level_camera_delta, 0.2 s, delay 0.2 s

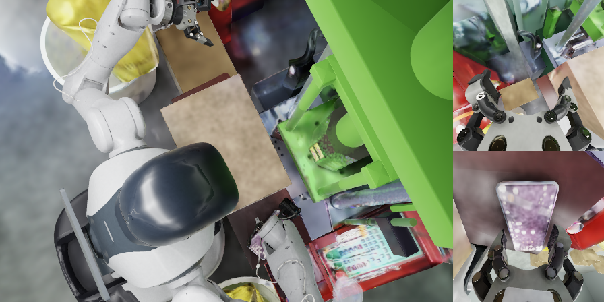R 151 1562 -44, 0 100 0, 76 0 -65, 89. L -42 1257 578, 82 57 5, 5 1 -100, 121. Camera 1691, 0 99 15, 100 0 0

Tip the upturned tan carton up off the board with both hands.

R499500501500500500503
